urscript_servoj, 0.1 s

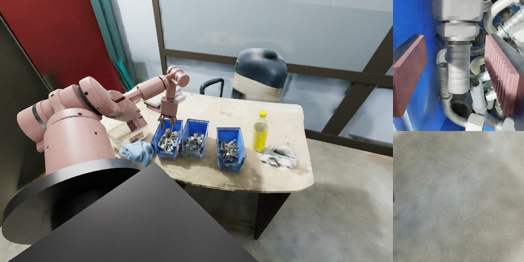R joints -101 83 115 -97 31 45 -16, 583 -455 9, 75 0 -67, 2 -100 2, 81. L joints -109 -54 91 -77 -38 107 -39, 438 674 90, -16 11 -98, 52 -83 -18, 40. Torso joints 162. Base. Head 44 42. Camera 41 39 724, 53 53 -67, 70 -71 -1
servoj([-1.7626, 1.4490, 2.0131, -1.7014, 0.5383, 0.7798, -0.2802]) # right
rq_move(1) # right
servoj([-1.9108, -0.9459, 1.5855, -1.3402, -0.6646, 1.8711, -0.6820]) # left
rq_move(129) # left
set_torso([0.162])
set_base([0.000, 0.000, 0.0000])
set_head([0.7745, 0.7312])

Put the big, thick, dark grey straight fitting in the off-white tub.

servoj([-1.9327, -0.9459, 1.5882, -1.2833, -0.6865, 1.8702, -0.6453]) # left
rq_move(169) # left
set_base([0.000, 0.000, 0.0004])
set_head([0.7720, 0.7315])
